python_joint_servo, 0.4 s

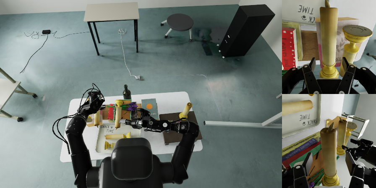R joints 85 -27 7 104 -14 0 -28, 361 62 287, 31 75 -59, -6 63 77, 67. L joints -113 17 48 -53 0 -50 40, 495 282 245, 23 19 -95, -10 98 17, 69. Camera -82 -48 1383, 53 -2 -85, -4 -100 0
right.servo_j([1.483, -0.472, 0.119, 1.819, -0.246, -0.001, -0.481])
right.gripper.move(0.067)
left.servo_j([-1.967, 0.304, 0.842, -0.929, 0.004, -0.875, 0.698])
left.gripper.move(0.069)

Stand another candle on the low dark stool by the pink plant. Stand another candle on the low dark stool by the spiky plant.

right.servo_j([1.496, -0.434, 0.107, 1.801, -0.264, -0.007, -0.487])
right.gripper.move(0.068)
left.servo_j([-1.989, 0.279, 0.917, -0.935, -0.016, -0.869, 0.636])
left.gripper.move(0.068)
